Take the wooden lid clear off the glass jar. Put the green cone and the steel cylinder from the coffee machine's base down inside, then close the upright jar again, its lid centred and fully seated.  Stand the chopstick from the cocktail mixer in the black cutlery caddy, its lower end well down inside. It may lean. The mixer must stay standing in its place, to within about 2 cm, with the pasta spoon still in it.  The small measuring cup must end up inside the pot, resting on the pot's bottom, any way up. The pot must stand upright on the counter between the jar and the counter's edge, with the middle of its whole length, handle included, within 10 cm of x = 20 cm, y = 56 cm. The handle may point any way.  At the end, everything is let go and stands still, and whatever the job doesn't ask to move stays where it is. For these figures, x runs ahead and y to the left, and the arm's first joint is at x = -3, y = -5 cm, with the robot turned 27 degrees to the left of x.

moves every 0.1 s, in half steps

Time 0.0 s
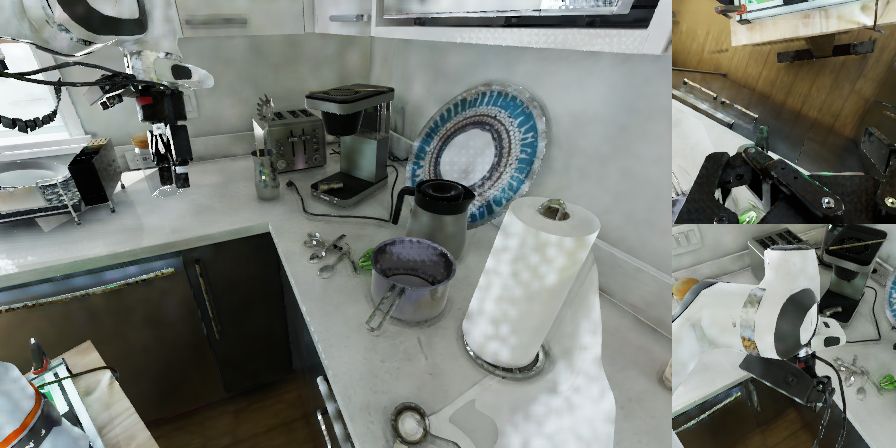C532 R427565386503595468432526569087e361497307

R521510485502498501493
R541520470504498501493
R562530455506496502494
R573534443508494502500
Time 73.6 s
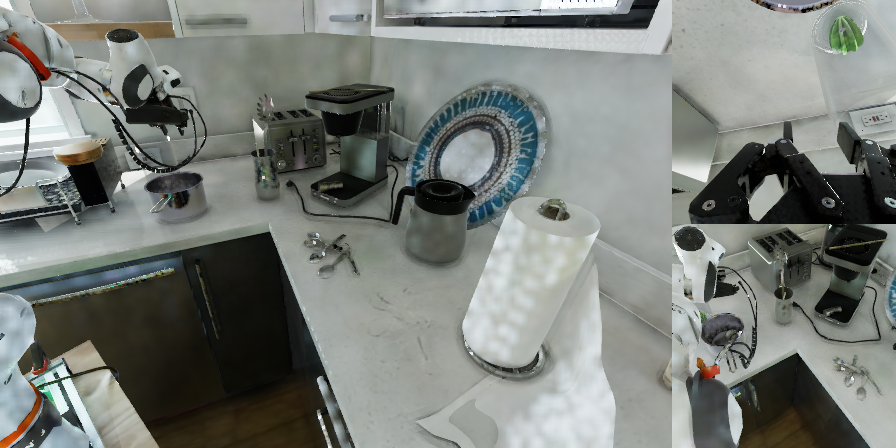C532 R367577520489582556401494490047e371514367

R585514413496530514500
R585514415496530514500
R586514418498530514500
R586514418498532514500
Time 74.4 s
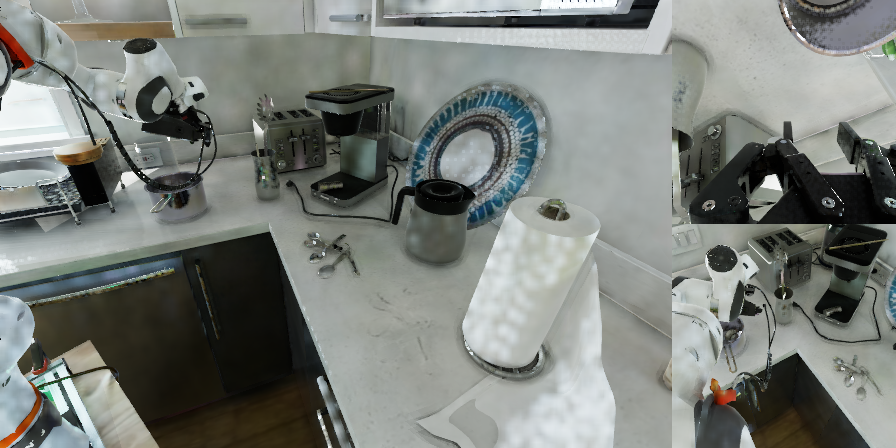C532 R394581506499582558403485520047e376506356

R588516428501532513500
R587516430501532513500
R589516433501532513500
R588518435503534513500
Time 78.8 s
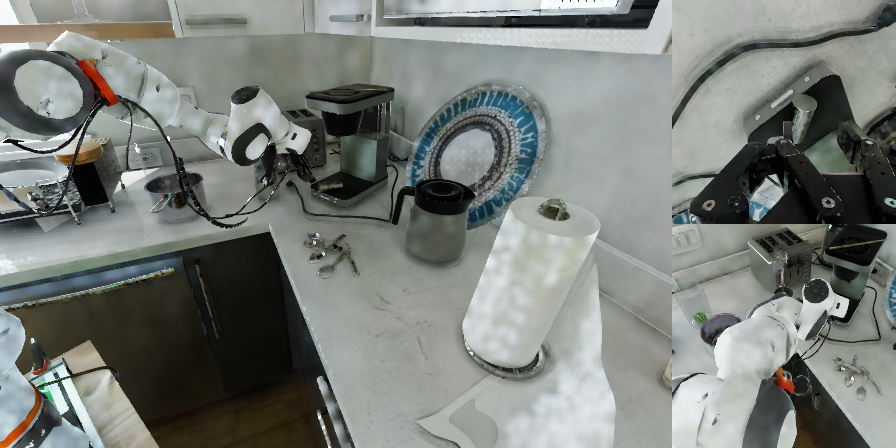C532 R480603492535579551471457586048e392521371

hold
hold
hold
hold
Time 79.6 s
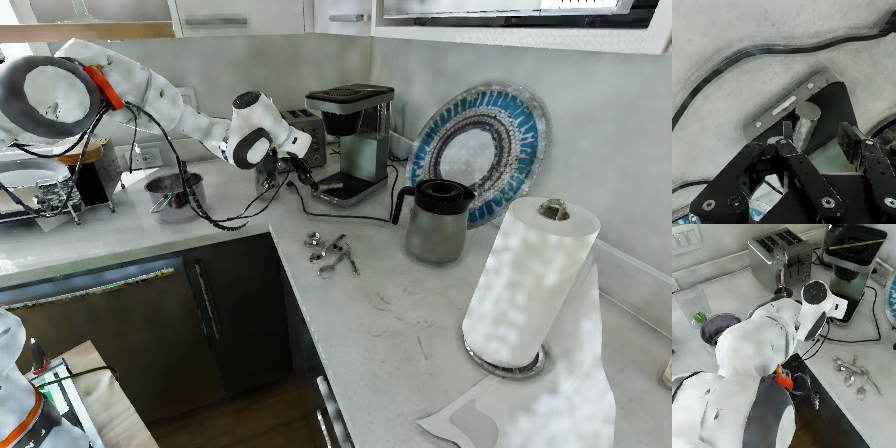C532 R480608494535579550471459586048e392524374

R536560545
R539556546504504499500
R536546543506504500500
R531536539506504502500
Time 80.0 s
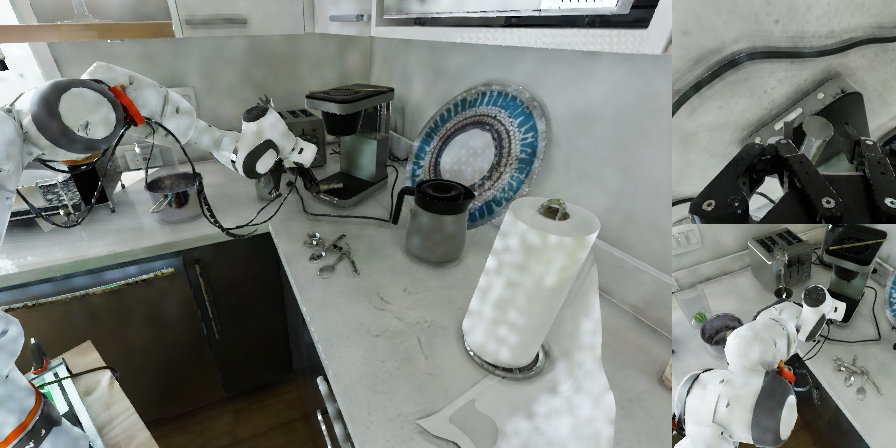C532 R484617498536580548470461587048e394532380

R523520531508504502500
R515508523508504502500
R510500515507504504460
R508496510505504503460
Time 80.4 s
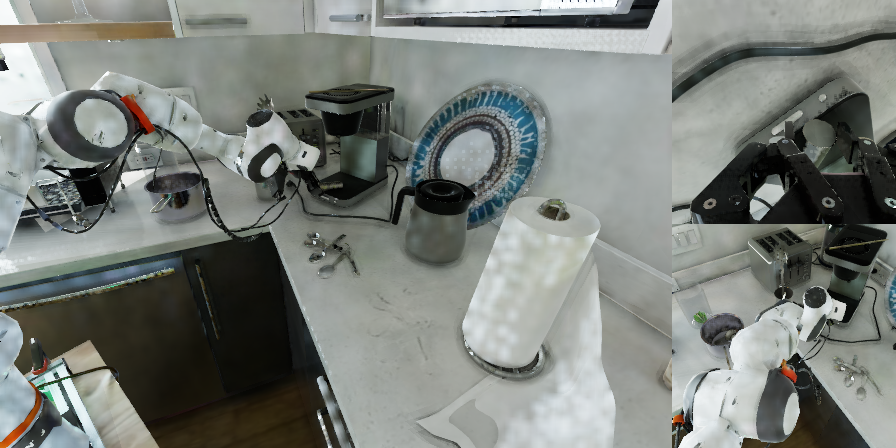C532 R486619500537579549470460587040e396535382

R506496508505504503460
R505498505505504503465
R505500505503502503468
R503500503504502501468
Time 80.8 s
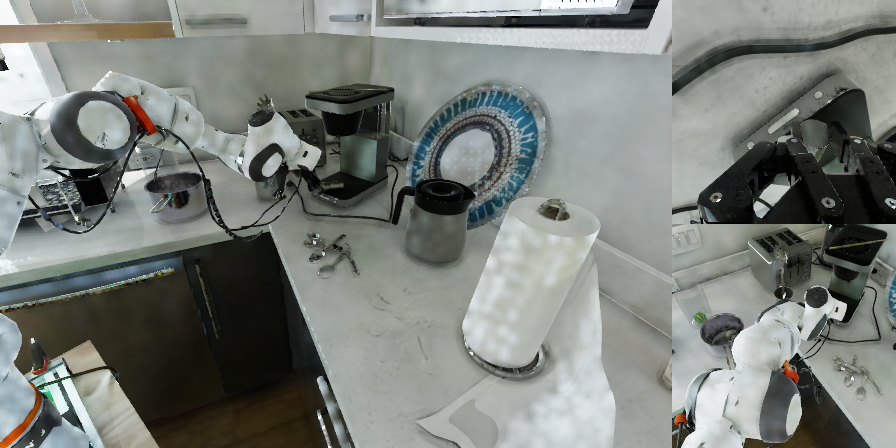C532 R486619501536579550472458586033e397536381

R502500501502500501468
hold
hold
hold
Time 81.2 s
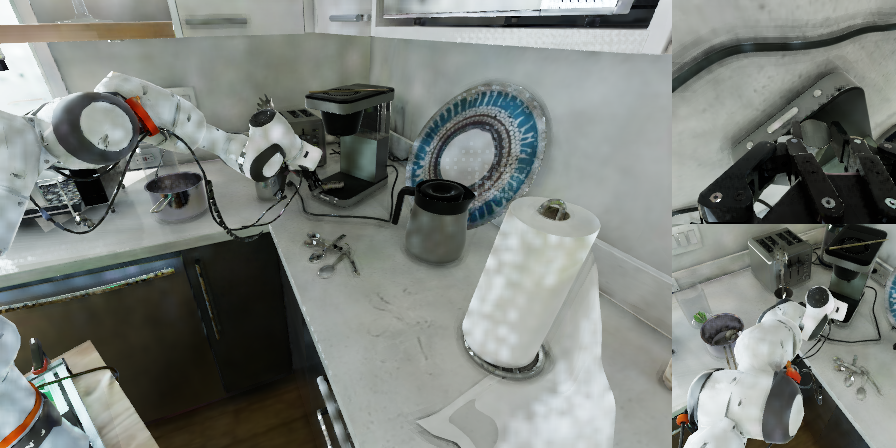C532 R487619501536579550472457586033e398536381

hold
R493474496
R485446494
R485446494
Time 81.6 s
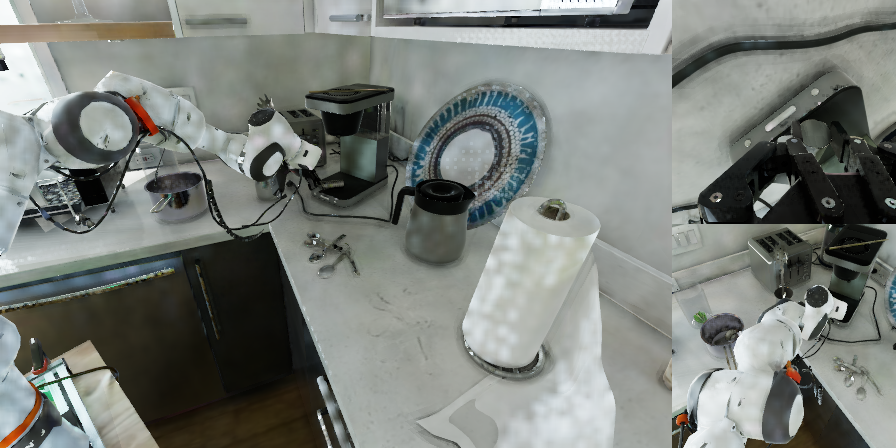C532 R486617502536578551472457586033e398535381

R486452492
R487468488
R488484482
R490492483
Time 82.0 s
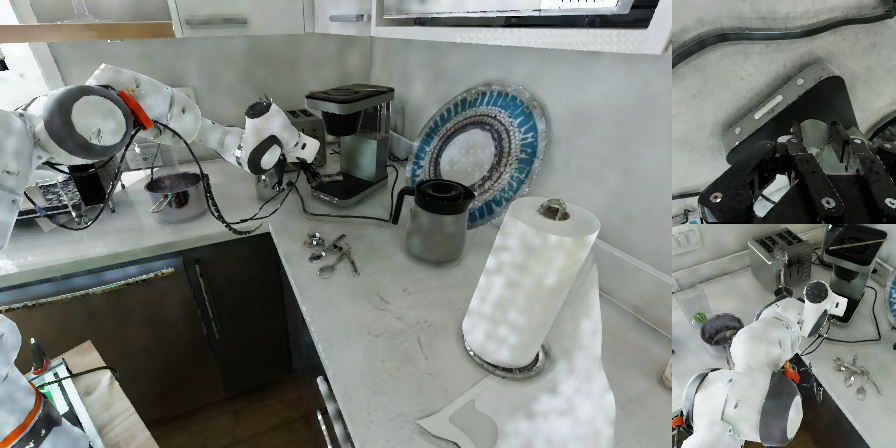C532 R485612502536578551471457585033e397533380

R492496485
R494498490
R497500495
hold
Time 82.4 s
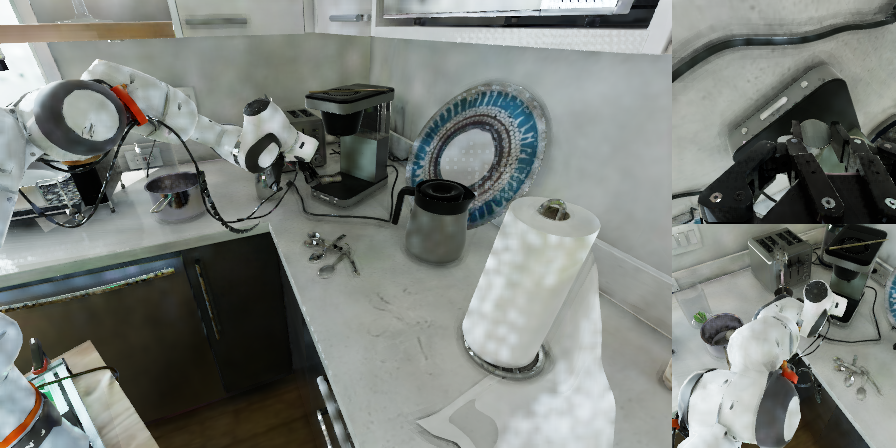C532 R484612500536579550472458586033e396531379

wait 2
R501498504
R501498504
R503498505
R503498503
R503498503
R503498503
R485482494504502507490
R465464484507504514490
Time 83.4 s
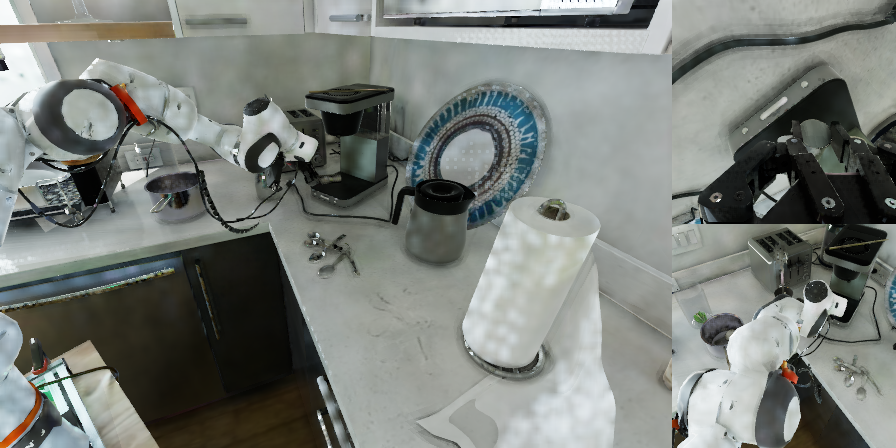C532 R484611500536579550473457586033e395530378

R441456472512506526490
R420456458513508535490
R406458450516508540490
R403460443516506540490
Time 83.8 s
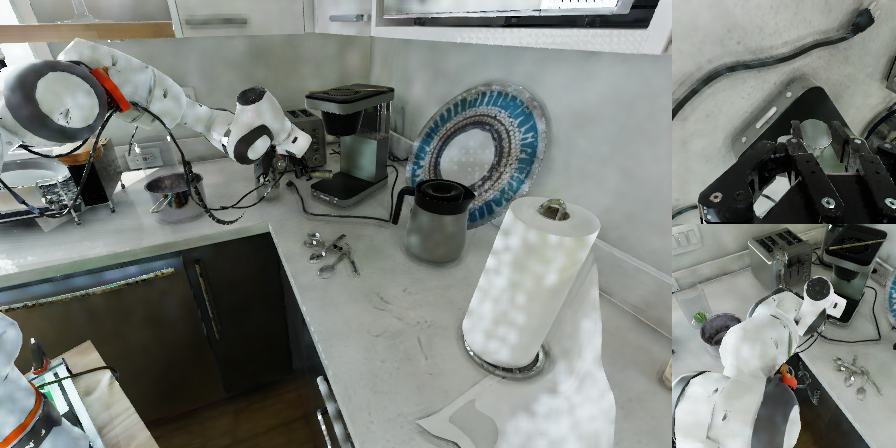C532 R476604497527579554483448584033e394522372

R404464441516506540490
R405464439514506539490
R405464444513506537490
R406464448513506537490
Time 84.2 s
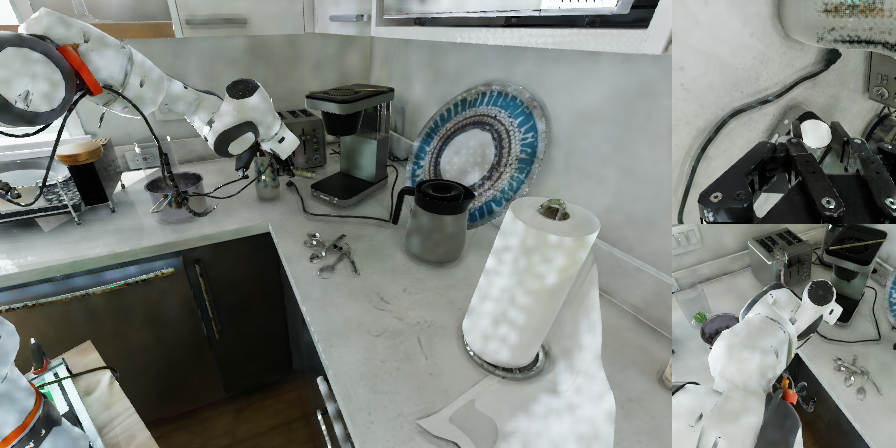C532 R463599491515579559498441580033e392513363

R406464456511506536490
R407466461510506534490
R409466467508508533490
R408466473508510533490
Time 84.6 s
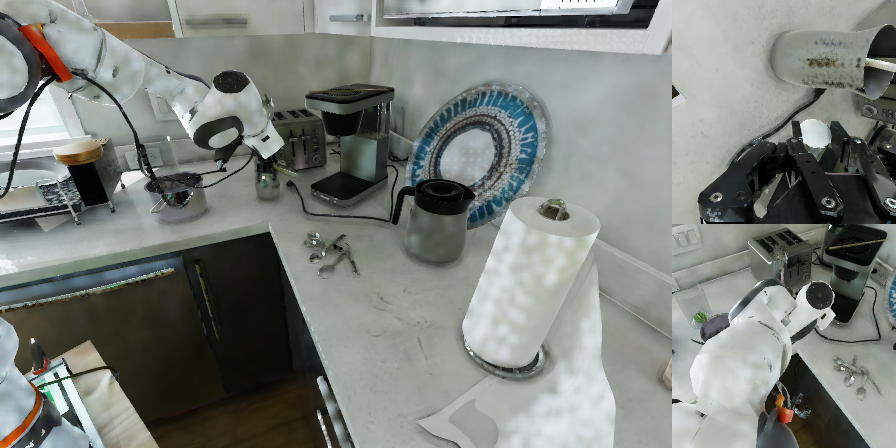C532 R450593488504578562510438578033e389507355

R408466479506510533490
R409466484504512532490
R408466490504512532490
R406466493502512532490
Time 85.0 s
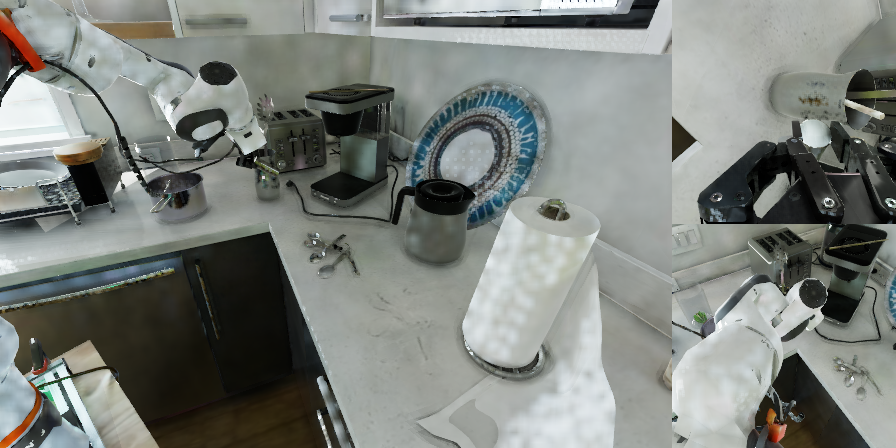C532 R437588486495578563522439576033e386504349

R405468499502512530490
R406468502500512529490
R408468504500512529490
R409468507499512529490
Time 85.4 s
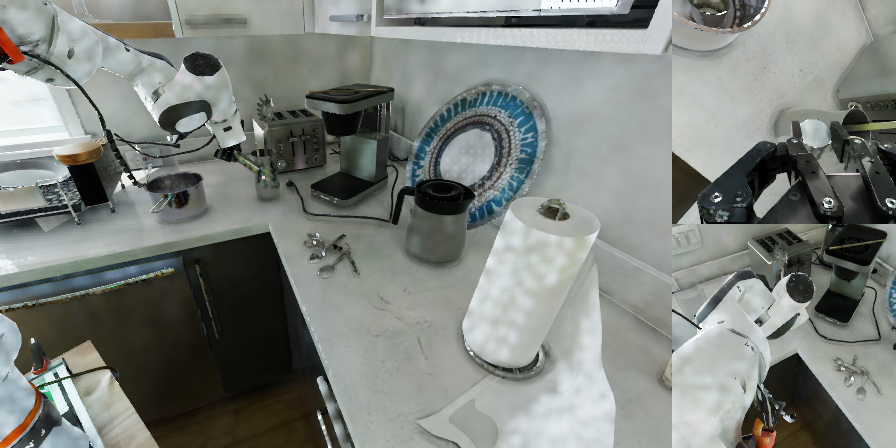C532 R423584488488577563534444575033e383502346

R411468509499512529490
R410468511499510529490
R410470511497510528490
R411468513497510528490
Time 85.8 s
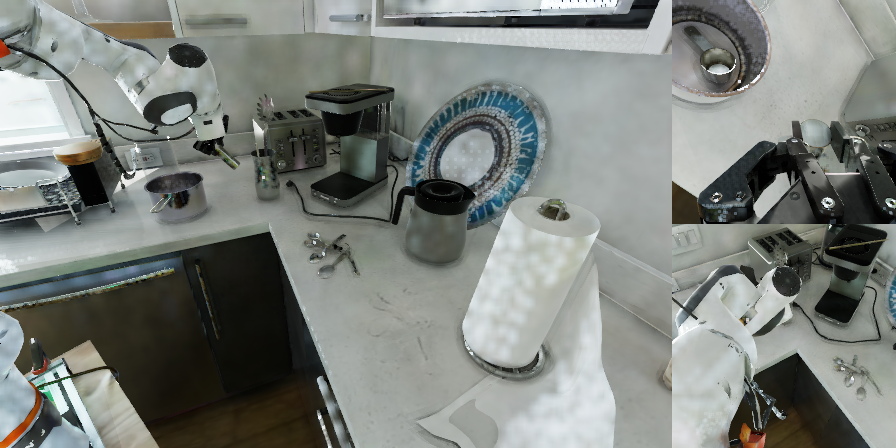C532 R409579489480576562543450575033e381501343

R412468518497510528490
R413466522499510529490
R412466526498510531490
R412464528498508531490
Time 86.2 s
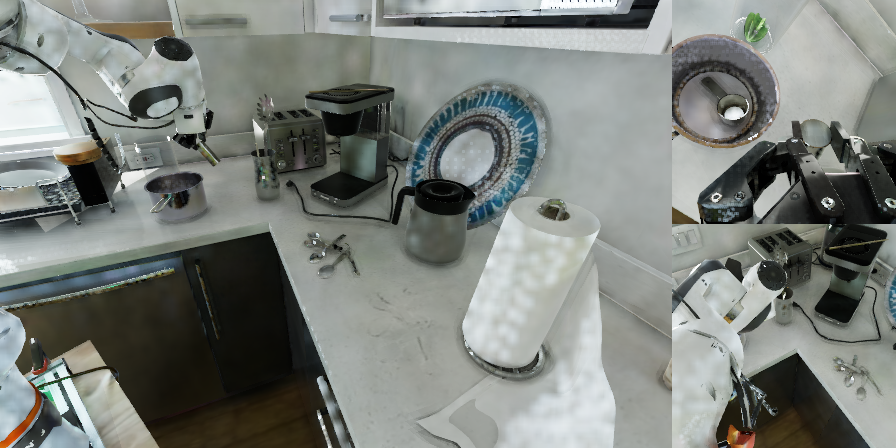C532 R395575491473575561552458575033e379500342

R413466530498508531490
R413464532498508531490
R413466537498508531490
R413466539496508530490
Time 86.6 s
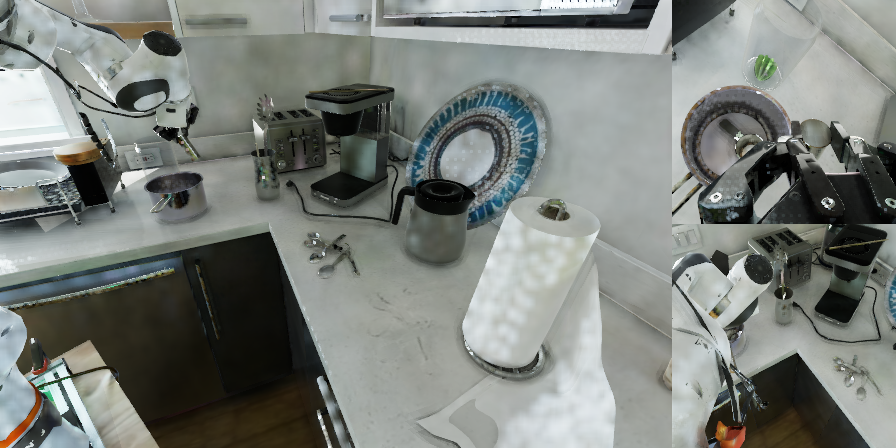C532 R382571494465572560558467574033e378500343

R412470541496506530490
R413472545496506530490
R414474549496506530490
R416476552496506530490
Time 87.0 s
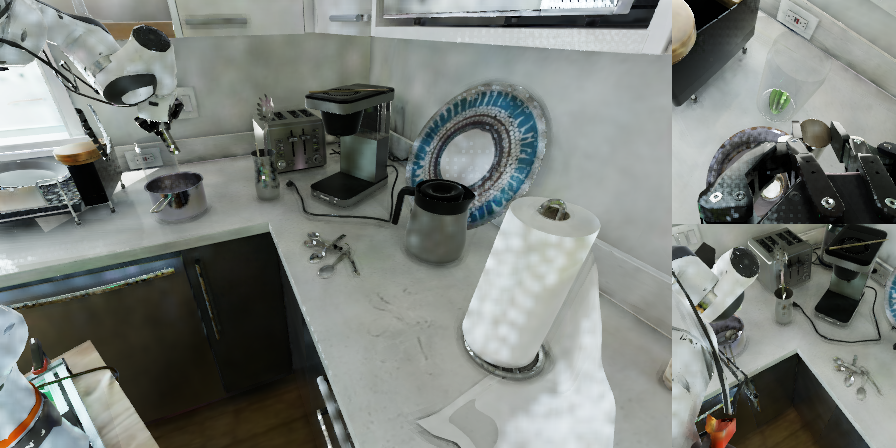C532 R368566497457569558563476574033e376501344

R420478551496506530490
R429480549497506528490
R441482544498504524490
R463488538499504518490
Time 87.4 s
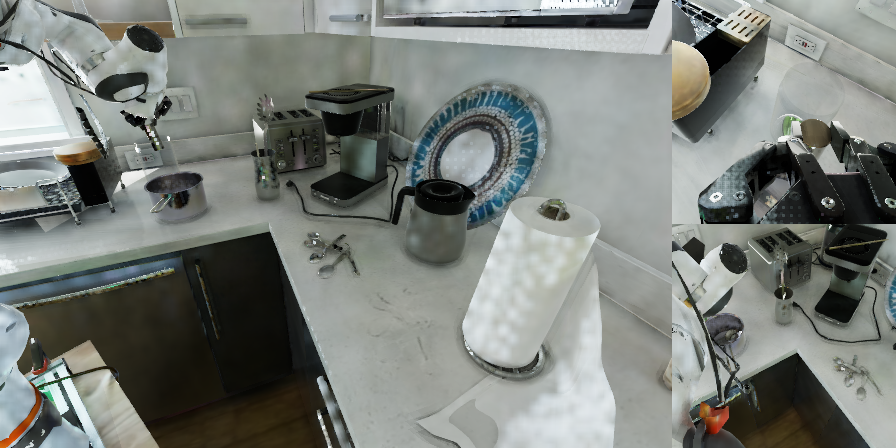C532 R357564500451566557565484574033e375502347

R470490535500504516490
R473490532500504516490
R473490532500504516490
R473492530500504515490
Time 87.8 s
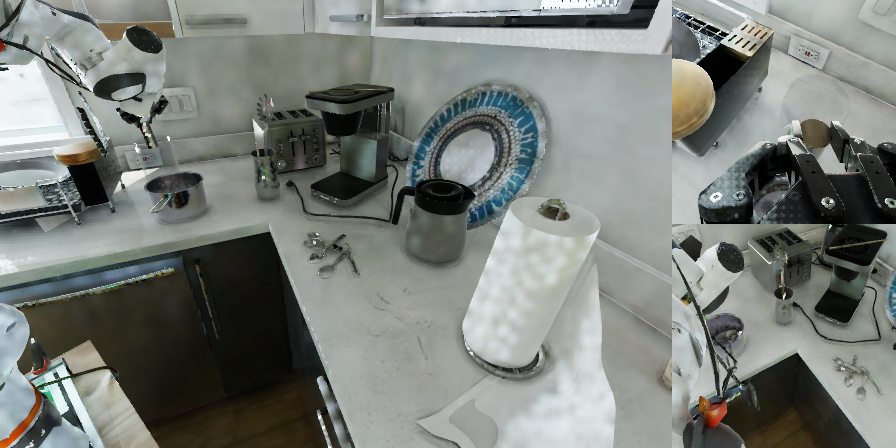C532 R353562502448564557566488574033e375503349

R476492529498504514490
R478492529499504512490
R478492529499504512490
R478492527501504513490
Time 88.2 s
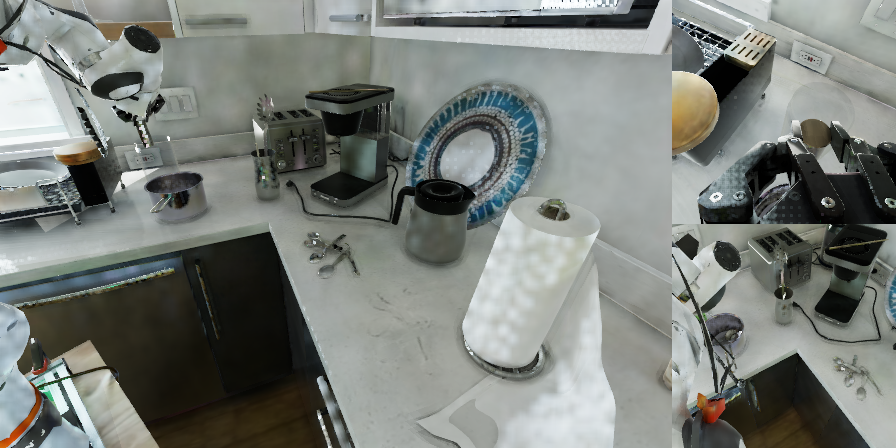C532 R350561503447563557567490574033e375503349

R484496527501504513490
R491498525501504511490
R496498524500504508490
R498498522500504508490
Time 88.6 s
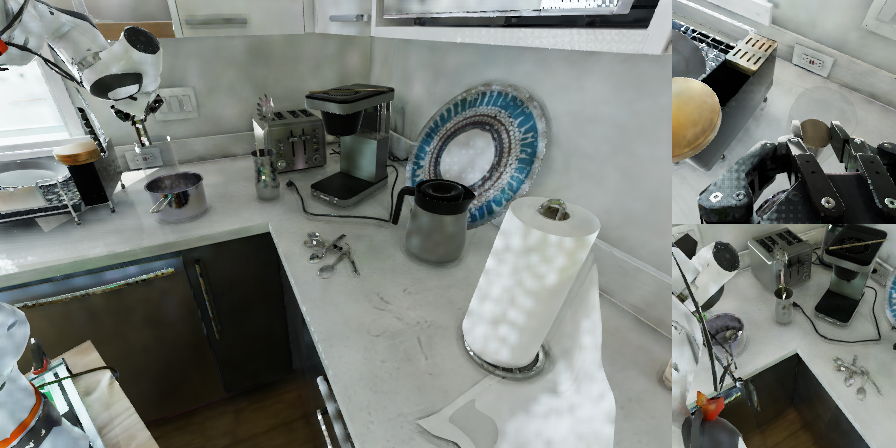C532 R349561503446562557567491574033e375503350

R498498522500504508490
R496498522500504506490
R497500518500502506490
R498500514
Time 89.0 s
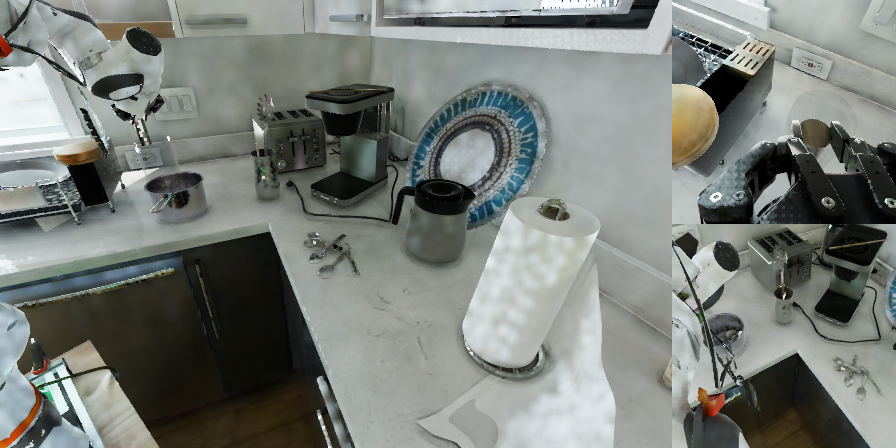C532 R348561505445561557568493573033e375504351

R502500509
R503498503
R502498499
R503498497
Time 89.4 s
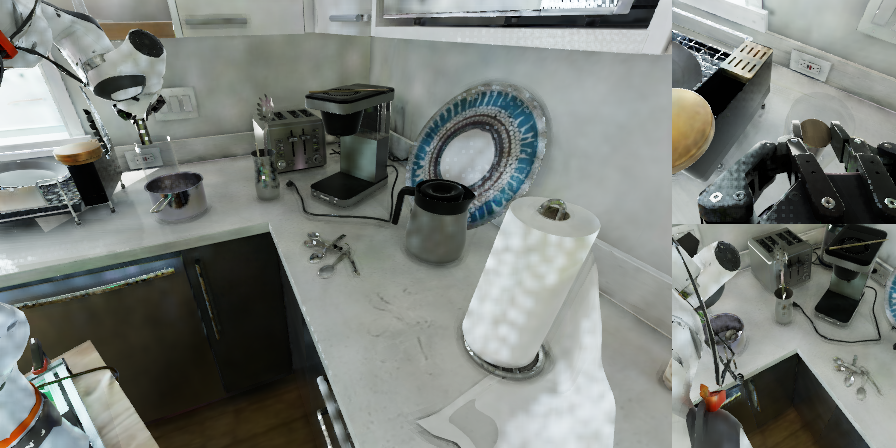C532 R349561506445560558569493573033e375505353

R501498496
R501500496
R501500496
R501500496
R501500496
R499500496
R499500496
R490502522
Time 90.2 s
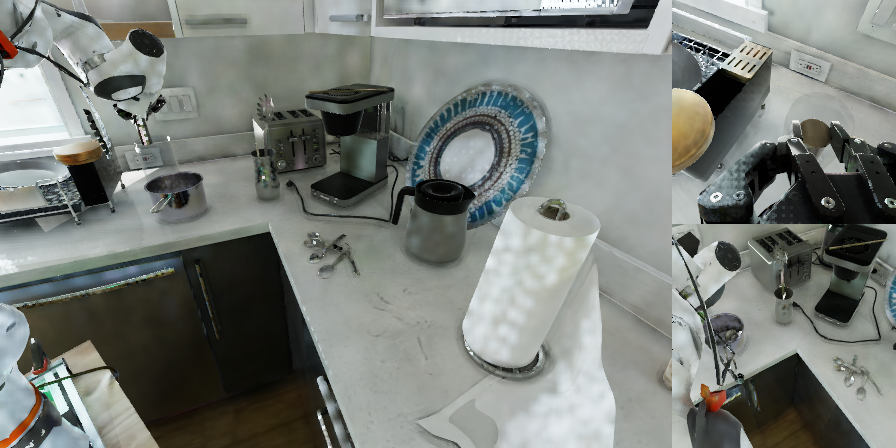C532 R349561506445560558569494572032e375505353

R483504547
R476506574
R471512592
R471520602
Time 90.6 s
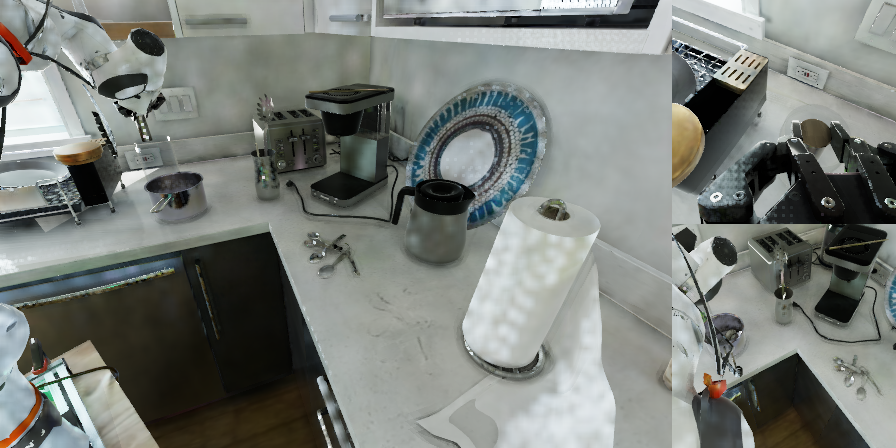C532 R346560513444560558568493573032e375508359

R468522605
R470538589492502492490
R474550574487502486490
R479564556482502481490
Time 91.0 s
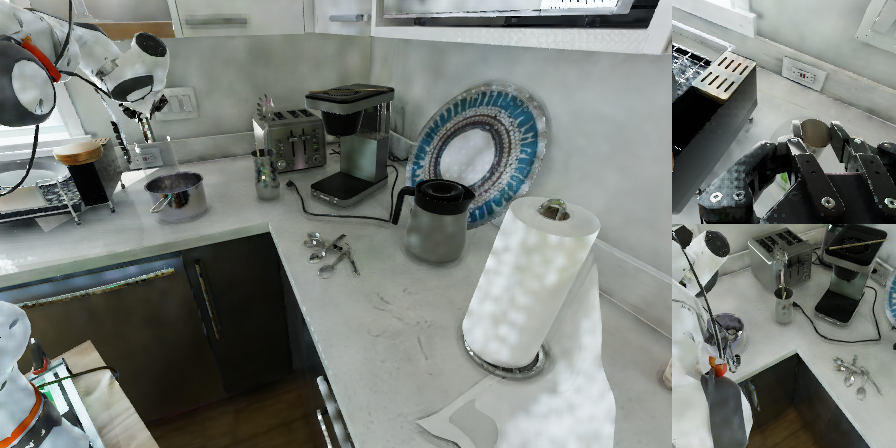C532 R342565523446563555568494573032e374516369

R482572545479502478490
R483576539478502475490
R484576535476502473490
R484576535476502473490
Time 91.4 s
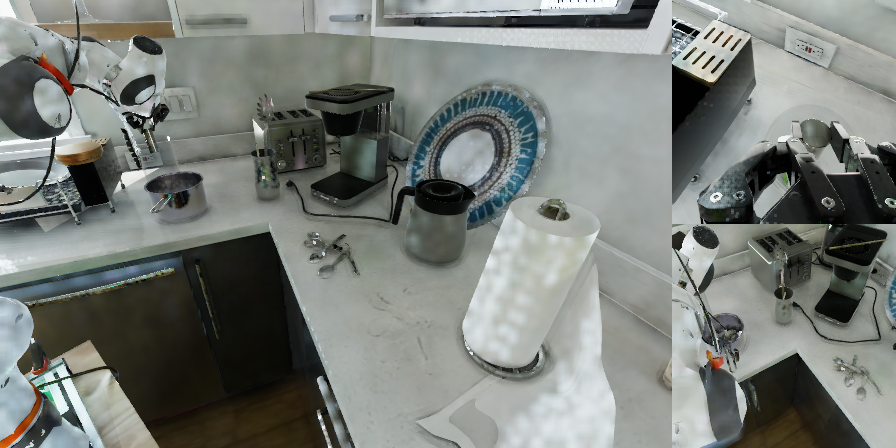C532 R340576526453575546567496574032e372523376

R484578535478502473490
R487568532485502479490
R490558528492504485490
R494550523497504489490
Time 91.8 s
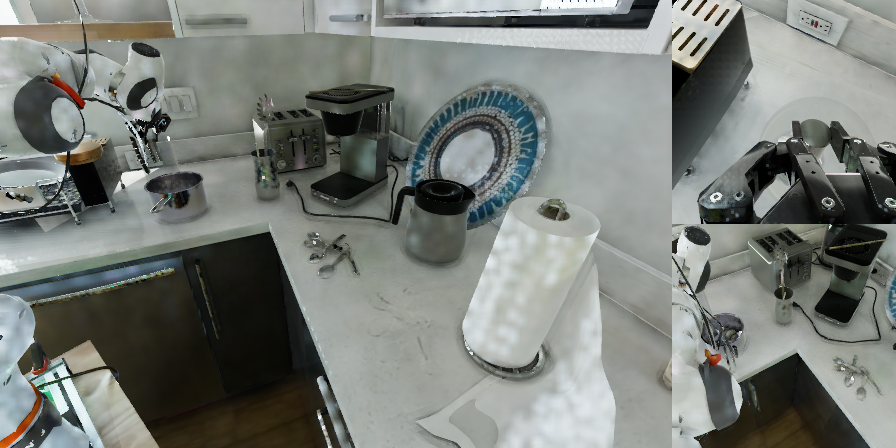C532 R339586529458581540567498575032e369531382

R496544515498502491490
R497530512500502492490
R495516511502502492490
R495508511502502492490
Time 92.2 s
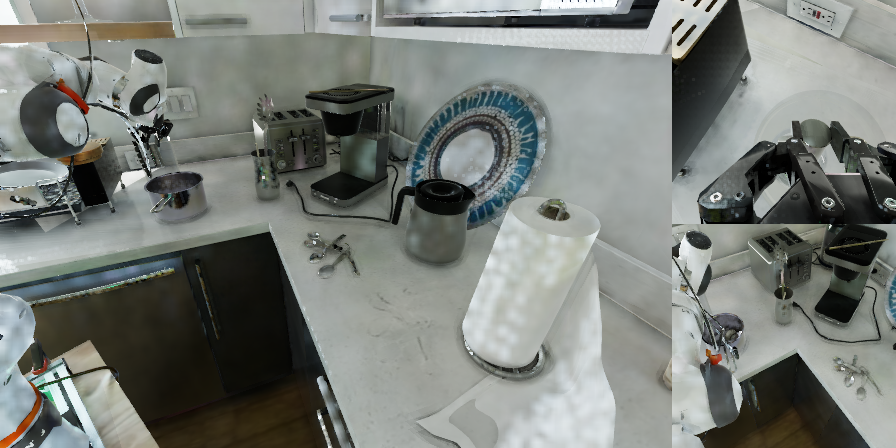C532 R339590529458582539567498575032e369533384

R495504511502502492490
R495506511502502492514
R495506511502502492509
R495508509502502492509
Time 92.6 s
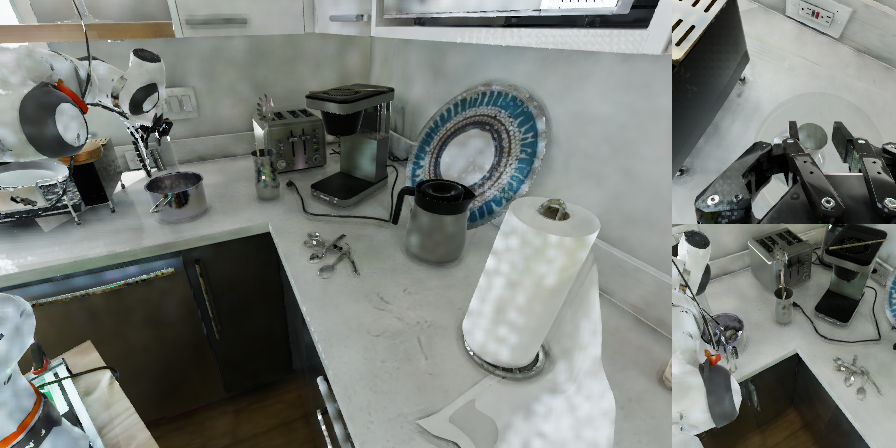C532 R339589529460583539566497575040e369533384

R496506507502502494500
R498506506
R503504505
R503502503
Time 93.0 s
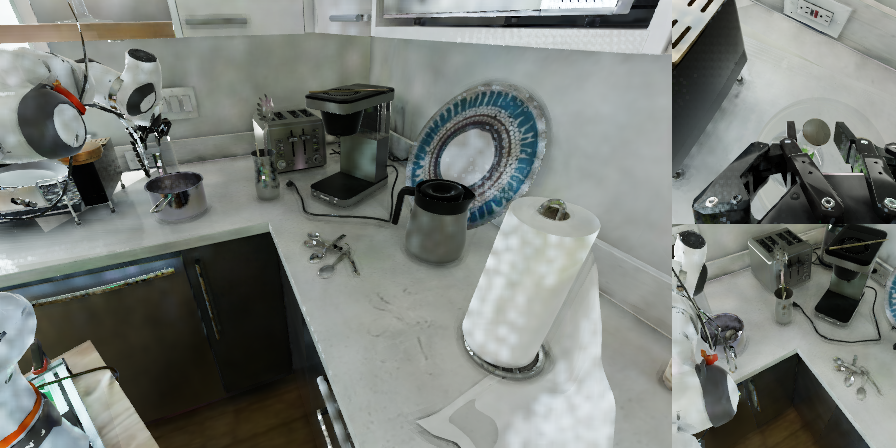C532 R338590530462583540567495574041e367534384

R504502501
hold
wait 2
R501472498
R501442498501500502500
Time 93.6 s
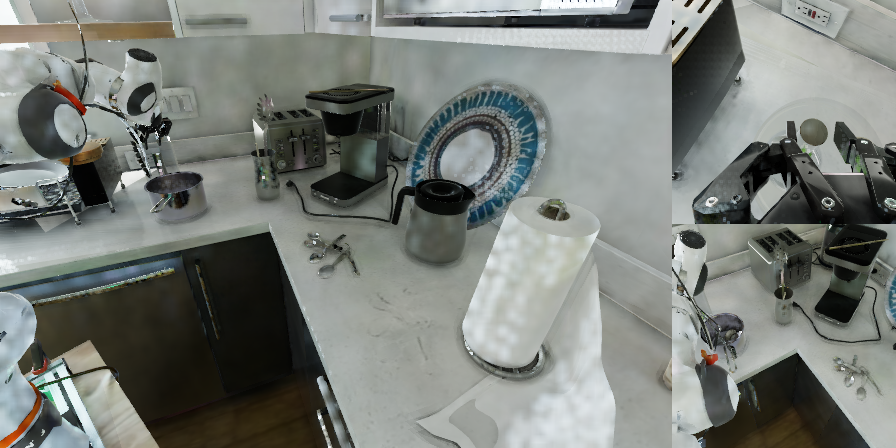C532 R338589531462583541567494574041e368534384

R499414496511500511500
R499396489521498522500
R500408463524492517500
R500432432523486508500
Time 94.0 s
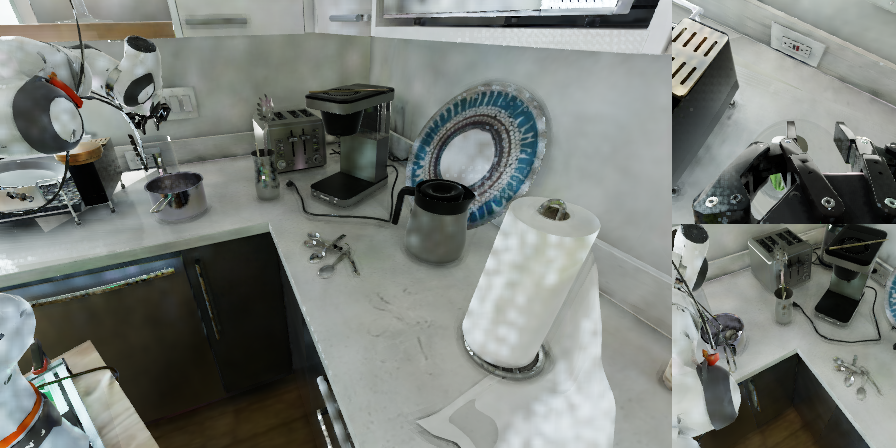C532 R339576533458576550568490572041e369529381

R496460400517482492500
R491476378513480483500
R489484363512480478500
R493490357513480475500
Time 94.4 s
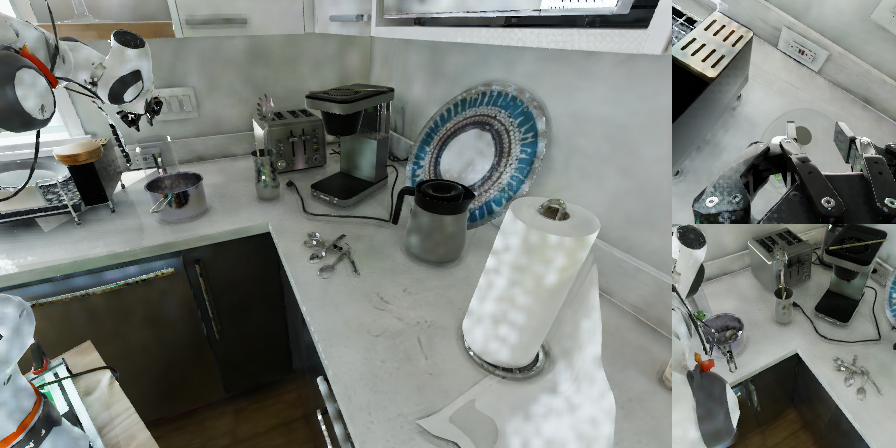C532 R339571524459574554562479576041e369517370

R498494352512480470500
R501496351513480468500
R503496352513480468500
R502494354513480468500
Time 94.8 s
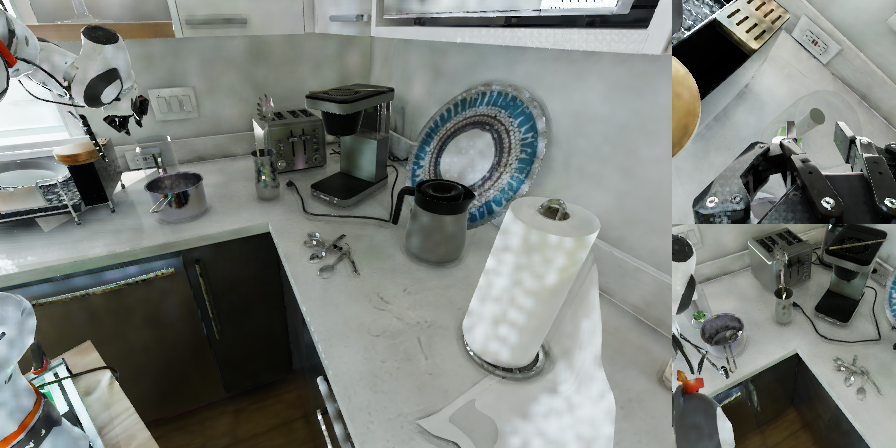C532 R339570509466575556552465578041e369507356

R501496357515480469500
R501496359515478469500
R496498362517478467500
R495500364519478468500
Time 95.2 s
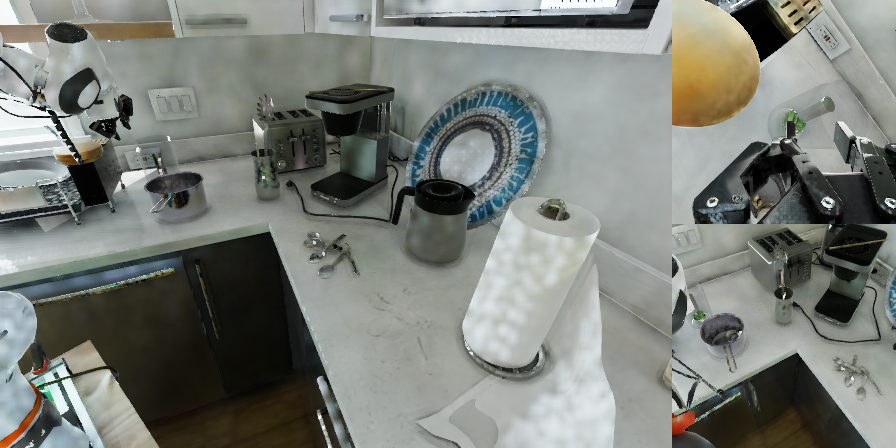C532 R339568495472575560539452578041e370500342

R490502369521478466500
R485504372523476467500
R477508376528476466500
R472512381530474465500
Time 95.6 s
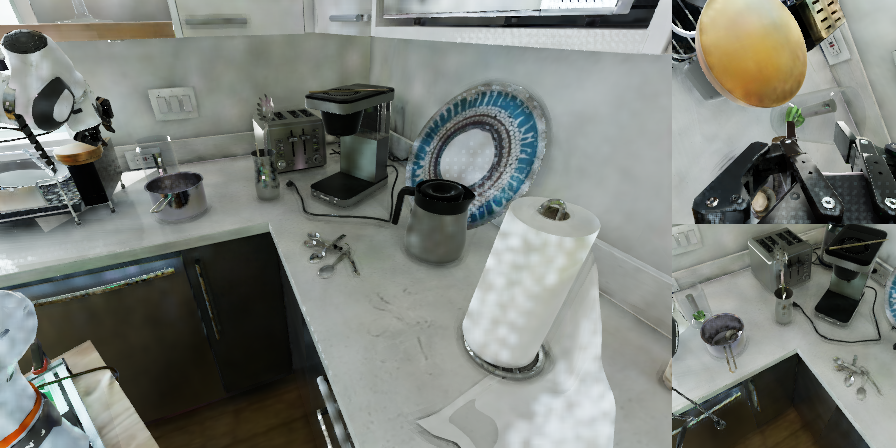C532 R336568481477571567523437574041e370497330

R467516385532472465500
R463518391534472466500
R463518399533472470500
R466518410528474472500
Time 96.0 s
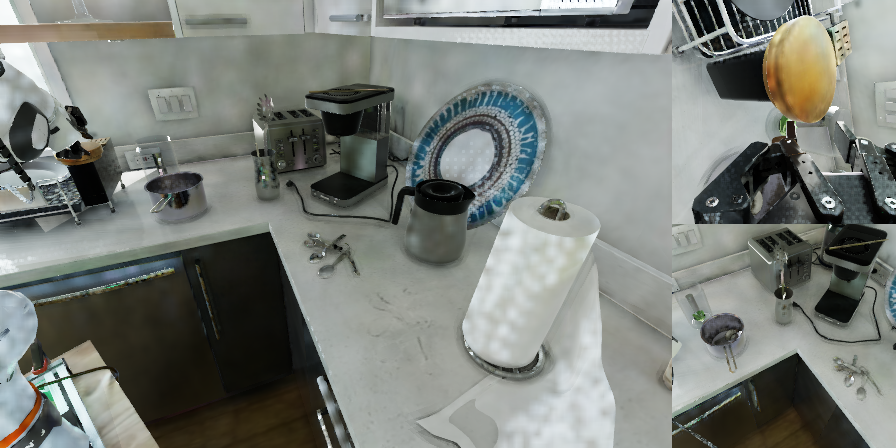C532 R328570469478561576504423563041e370496321

R473516422523478477500
R486510443515486483500
R490508452512488485500
R491504458512488487500
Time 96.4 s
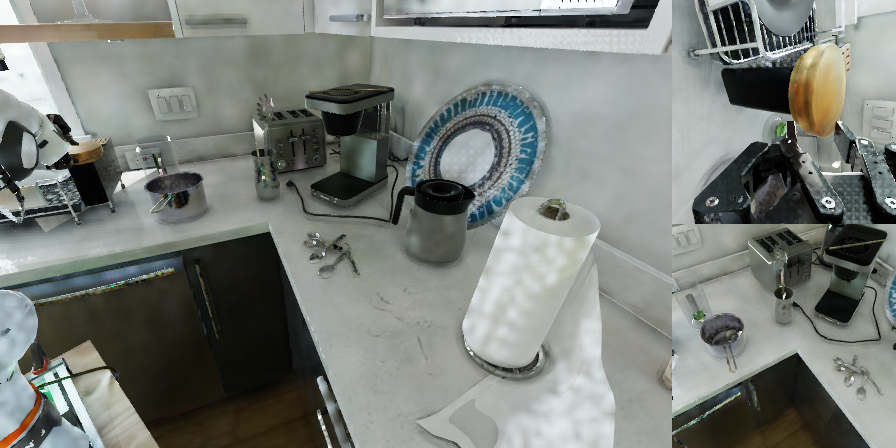C532 R324572463475556579495418557041e369496319

R494504461512488487500
R495506464509490488500
R493506465509490488500
R493506465509490490500
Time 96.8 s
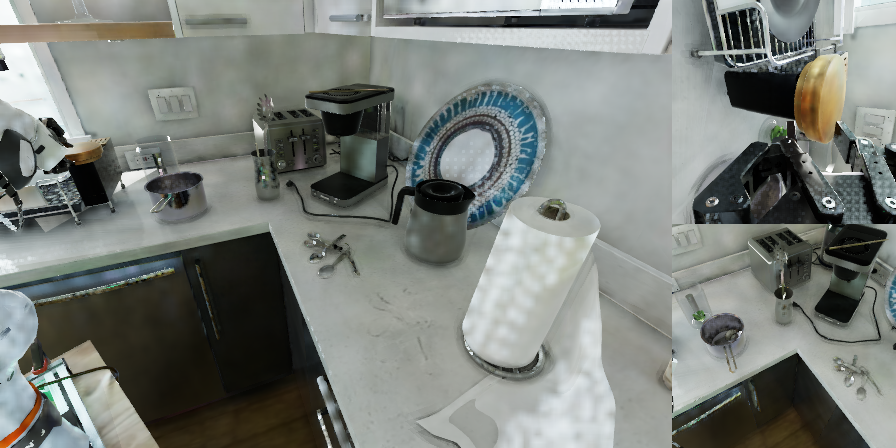C532 R322573461474553581490415553041e369496318

R491504464509490490500
R492506467507490489500
R497504472505494491500
R502502476504496493500
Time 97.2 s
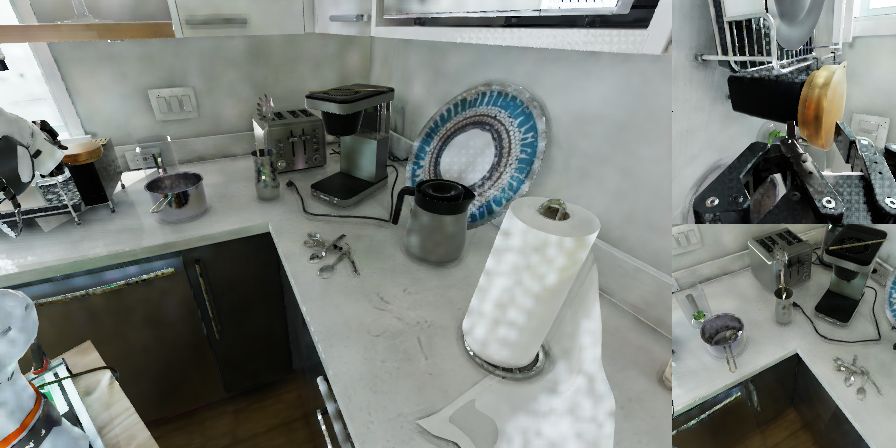C532 R320573459472552581487414550041e369496318

R503500480502496492500
R507500481502498492500
R507500481502498492500
R509500482502498494500
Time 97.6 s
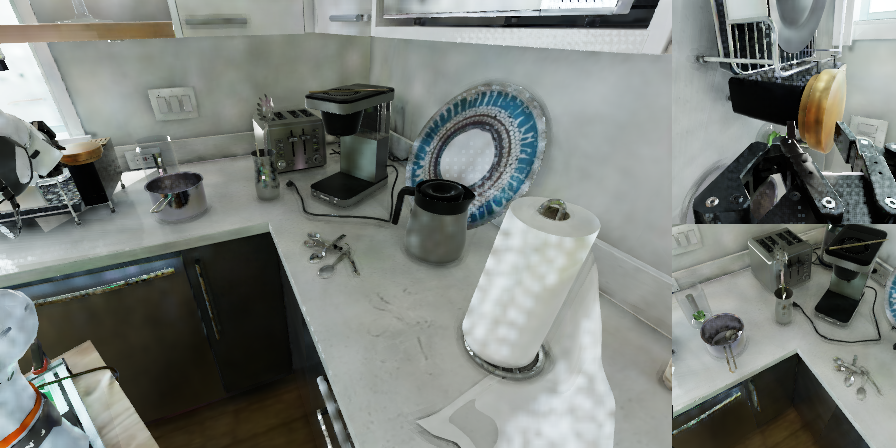C532 R319573458472551581485414549041e369496318

R512500485
R511500489
R510500494
R506500500
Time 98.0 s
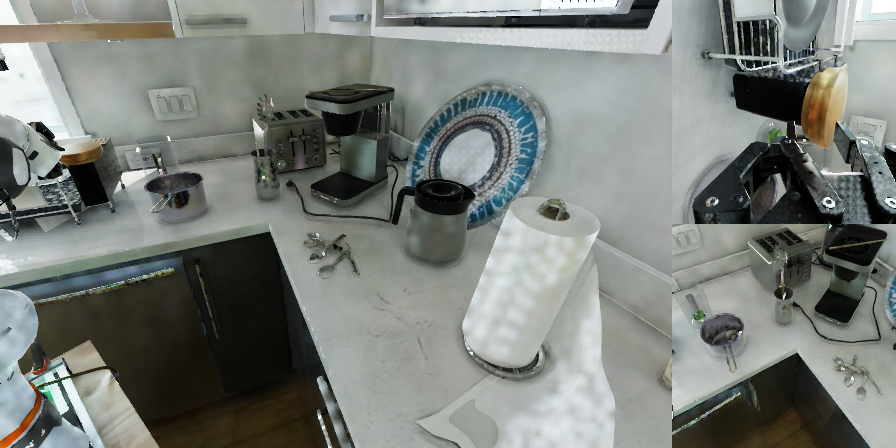C532 R320573456473551581484414549041e369495315

hold
R501500504
R499500504
R499500504
R499500504
R499500504
R497500503
R497500503
R497500503
R493508519507500504500
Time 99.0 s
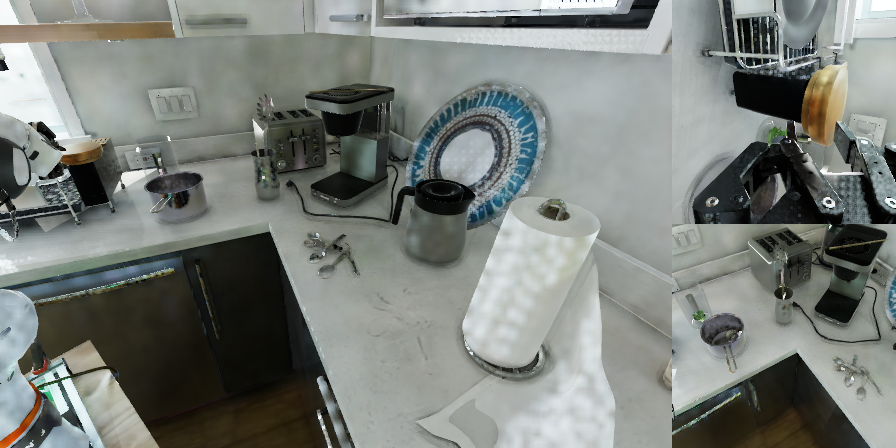C532 R321573456473551582484414548041e369496316

R489512532515500506500
R489516534515500506500
R488522538513498506500
R487518540509498505500
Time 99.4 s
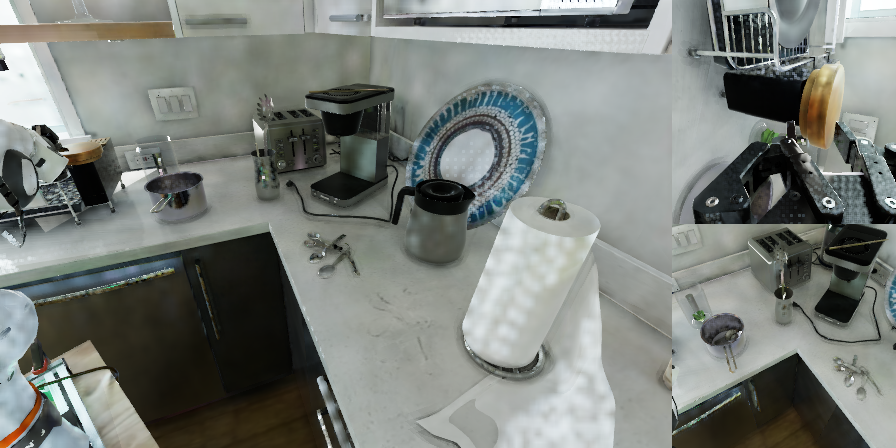C532 R320575459472545585486411543041e368496322

R487510540509498505500
R487504532507498504500
R488502528506498502500
R489502526
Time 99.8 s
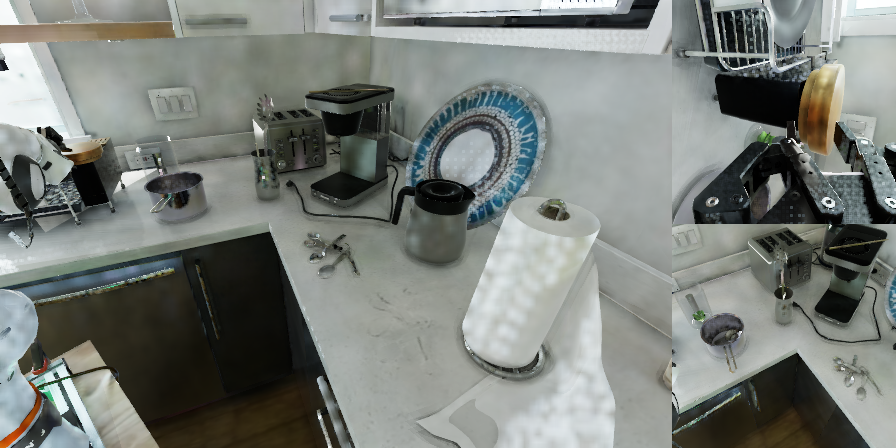C532 R320576463472543586488410541041e367497328

R489500526
R489500526
R489502524
R493502519
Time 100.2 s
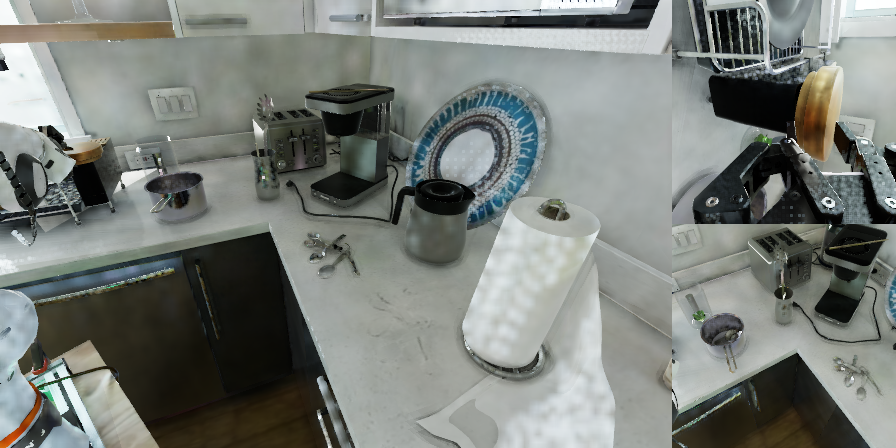C532 R318576466471543586487410541041e367497331

R494502513
R495500509
R496500507
R498500506
R498500506
